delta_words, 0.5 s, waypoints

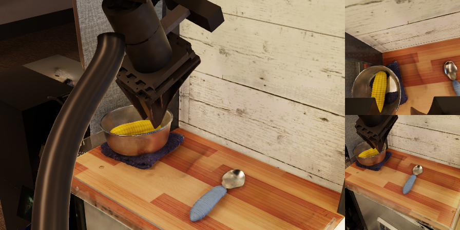R -34 315 613, 28 86 43, 64 16 -75, 24. Camera 408, 0 45 89, 100 0 0

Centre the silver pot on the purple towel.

R right 8 down 42 away 22 tipnear 1 cw 2 tipleft 1 open 1
